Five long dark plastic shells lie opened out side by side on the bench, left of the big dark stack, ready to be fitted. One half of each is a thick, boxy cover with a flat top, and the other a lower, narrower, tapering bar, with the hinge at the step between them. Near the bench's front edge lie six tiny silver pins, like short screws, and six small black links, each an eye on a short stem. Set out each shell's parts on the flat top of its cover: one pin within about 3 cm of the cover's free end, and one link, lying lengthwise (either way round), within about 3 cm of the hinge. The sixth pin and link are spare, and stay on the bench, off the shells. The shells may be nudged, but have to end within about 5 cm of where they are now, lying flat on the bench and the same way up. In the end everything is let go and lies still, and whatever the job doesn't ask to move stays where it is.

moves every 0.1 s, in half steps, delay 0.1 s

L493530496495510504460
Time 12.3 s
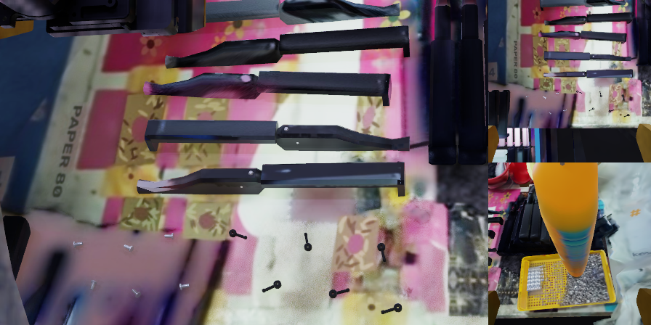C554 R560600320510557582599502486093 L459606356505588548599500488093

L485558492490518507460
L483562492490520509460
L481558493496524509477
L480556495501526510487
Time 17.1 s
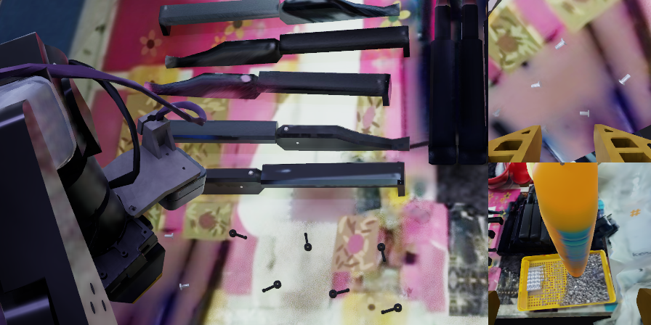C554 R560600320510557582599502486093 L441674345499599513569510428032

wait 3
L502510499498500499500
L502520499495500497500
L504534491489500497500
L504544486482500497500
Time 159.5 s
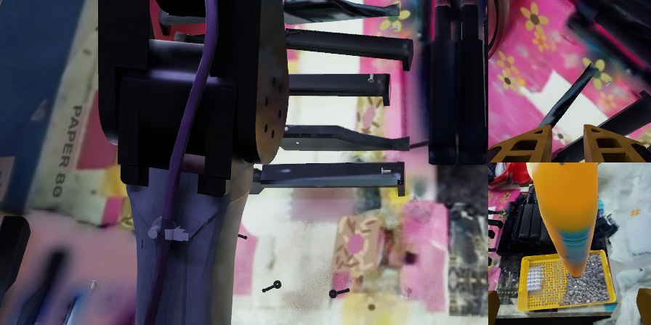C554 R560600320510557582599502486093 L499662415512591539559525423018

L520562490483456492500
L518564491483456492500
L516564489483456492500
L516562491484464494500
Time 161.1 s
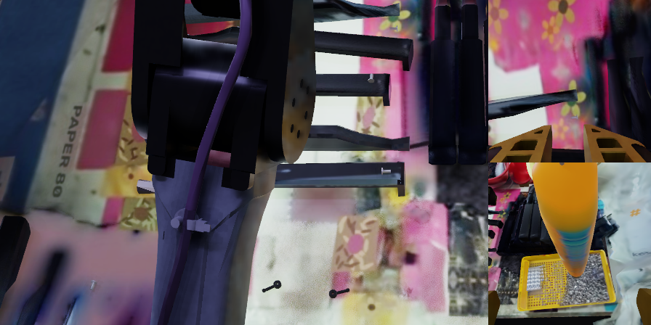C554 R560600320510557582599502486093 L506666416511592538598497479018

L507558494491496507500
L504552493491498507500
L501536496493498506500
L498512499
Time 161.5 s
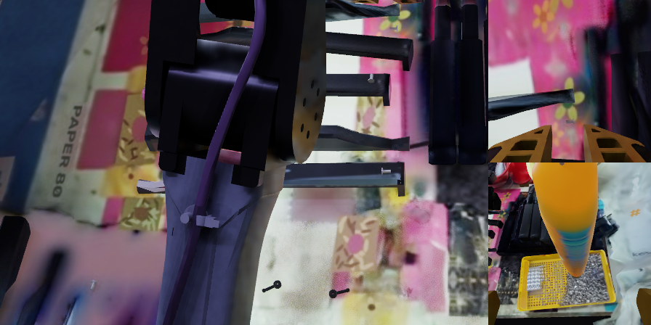C554 R560600320510557582599502486093 L507673415508594534598499480018

L497496503
L499492502
L499492502
L501492502
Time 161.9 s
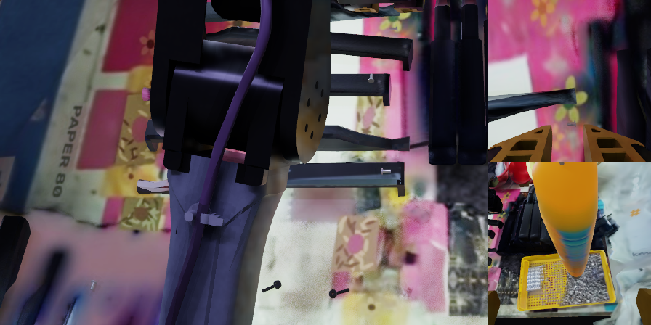C554 R560600320510557582599502486093 L507674415507594534598500481018

L501492502
L501492502
L501494502
L500496500
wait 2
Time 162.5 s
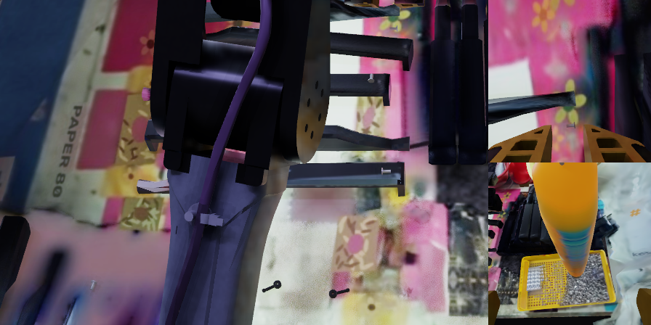C554 R560600320510557582599502486093 L507673416507594535598499481017

L499500496
L500514492
L503526489494502502500
L503528489
L501538487492500502500
L500544485492500502500
L500548485490500503500
L500550485490502503500
L500548485490502503500
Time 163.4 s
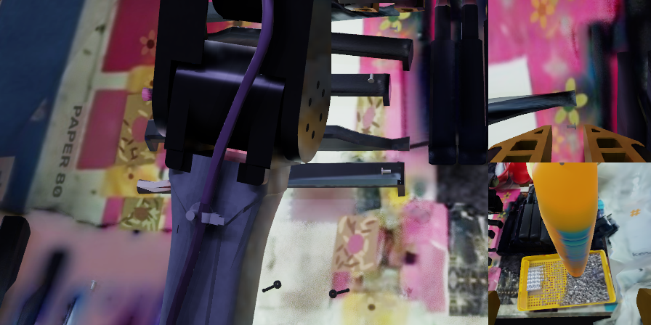C554 R560600320510557582599502486093 L507675415507594533598500481017

L500546485490500503500
L500544485492500502500
L501538487492500502500
L501532489494502502500
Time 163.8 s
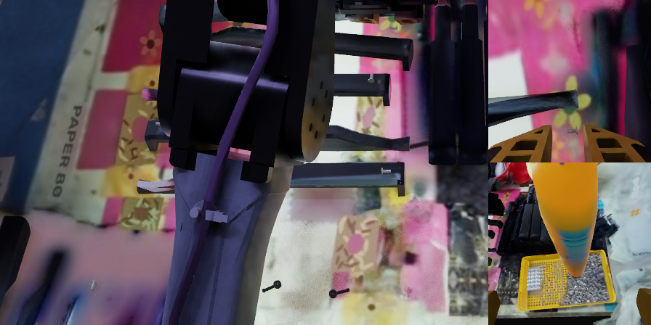C554 R560600320510557582599502486093 L507678414506595531598500481017

L501530489
L501526489
L501526489
L501526489
L501526489
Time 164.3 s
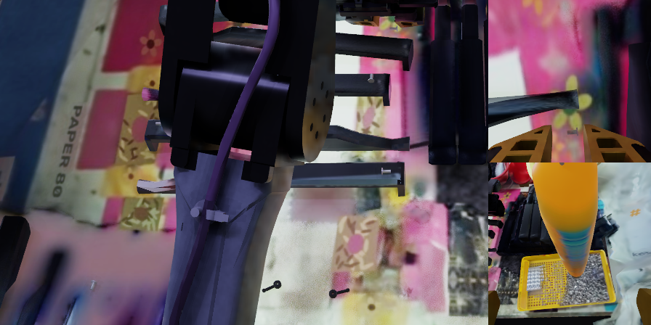C554 R560600320510557582599502486093 L507679414506595530598500481017

L502520493
L504510499
L504508499
L504508499
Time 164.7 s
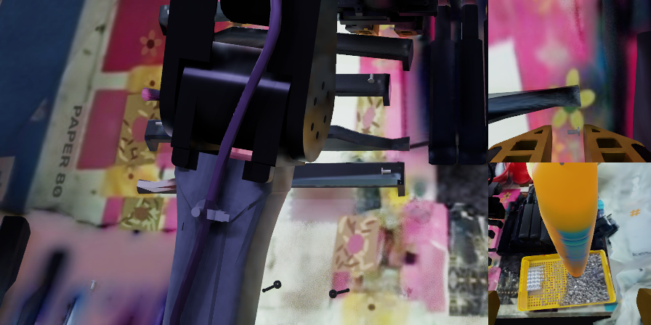C554 R560600320510557582599502486093 L506681413505596529598500481017

L504508499
L504508499
L504508499
L504508499
L504508499
L504508499
L503506497
L501508498
L501508496
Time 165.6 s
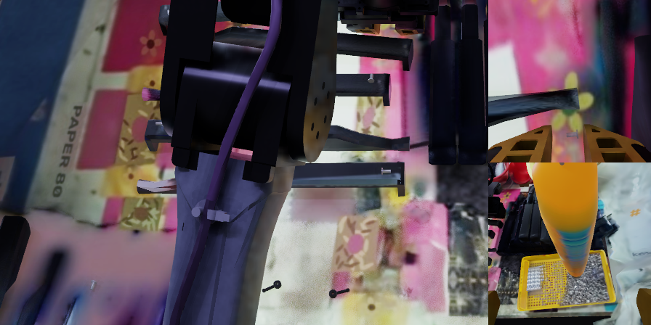C554 R560600320510557582599502486093 L507681413506595530598500481017

L501508496
L501508496498500501507
L501506496
L501506496
L499506496498500501507
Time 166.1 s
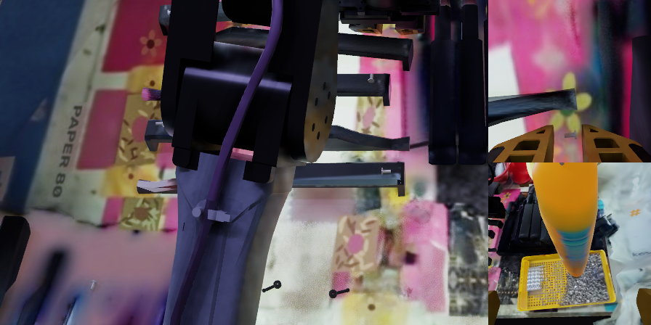C554 R560600320510557582599502486093 L507681413506595530598500481015

L499506496
L497506497
L497506497498500501507
L497506497
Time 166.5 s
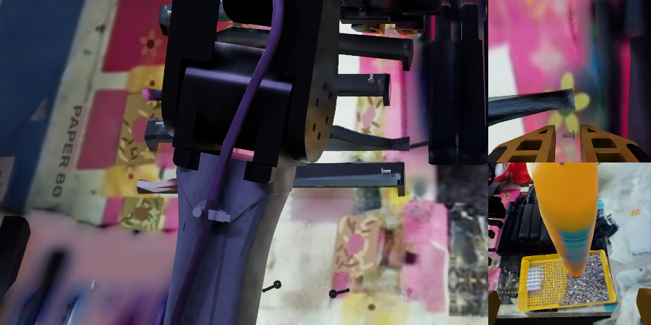C554 R560600320510557582599502486093 L507681413506595530598500480012

L495506497
L495506497498498501507
L495508497
L493508498
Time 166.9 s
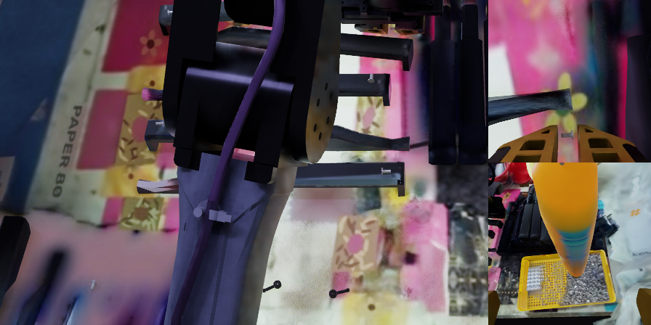C554 R560600320510557582599502486093 L508681413506595530598500480009

L493506498496498501507
L493506498
L493506496
L495470504504498499500
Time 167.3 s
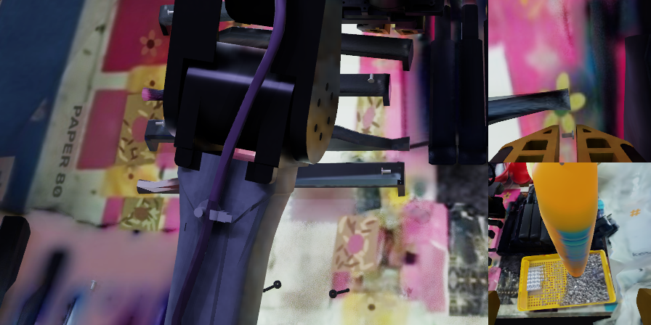C554 R560600320510557582599502486093 L508681413506595530598500480007

L498434509511498495500
L497404497507502496500
L494372485503504497500
L491366461497506497500
L490362451497508497500
L492368450499508496500
L494400456499510496500
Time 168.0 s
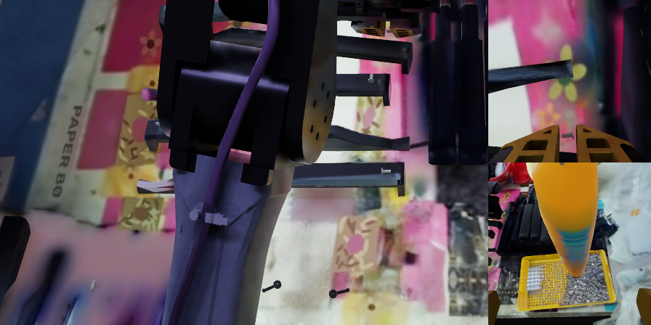C554 R560600320510557582599502486093 L506674407504597524598501479007

L493432462497508497500
L495454468497508497500
L497456476499508496500
L501446483503508495500
